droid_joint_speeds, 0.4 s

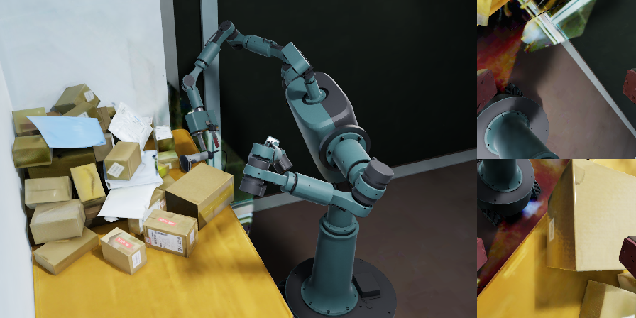R joints 20 34 146 90 -41 52 -136, 515 -307 186, -19 61 -77, 68 64 34, 86. L joints -46 99 27 -116 -51 20 -124, 354 -111 198, -5 -68 -74, -55 -60 59, 86. Base. Head 0 40. Camera 775 1474 1350, -17 -81 -56, -98 21 0

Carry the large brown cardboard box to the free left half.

[0.00, 0.00, 0.00, 0.00, 0.00, 0.00, 0.00, 0.00, 0.00, 0.00, 0.00, 0.00, 0.00, 0.00, 0.00, 0.00, 0.043, 0.025, -0.020, 0.00, 0.00]
